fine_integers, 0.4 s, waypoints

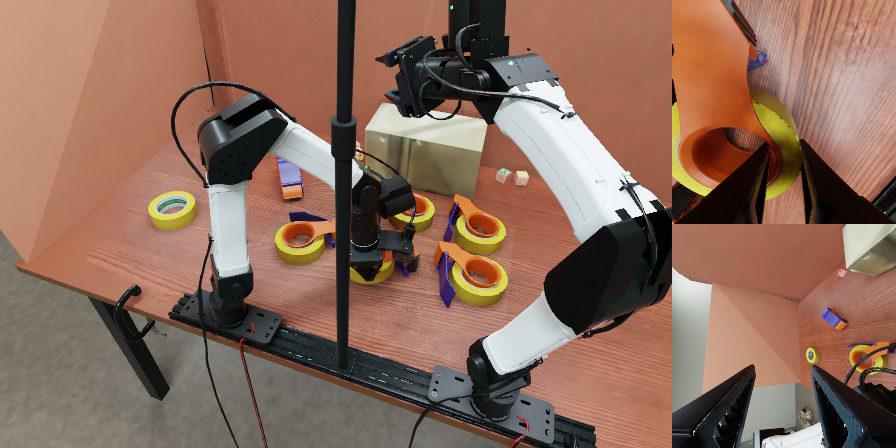R 266 38 450, 51 81 -31, 0 -35 -94, 56. L 206 28 43, 5 -12 -99, -96 -28 -2, 28. Camera -396 -123 733, 70 26 -67, 35 -94 0
26633,3763,44980,-18819,3573,-5085,5586,20573,2776,4297,24621,-18453,1741,2778

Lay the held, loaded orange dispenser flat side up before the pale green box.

26633,3760,44990,-18812,3555,-5065,5650,21101,1947,4689,24233,-18491,2361,4484
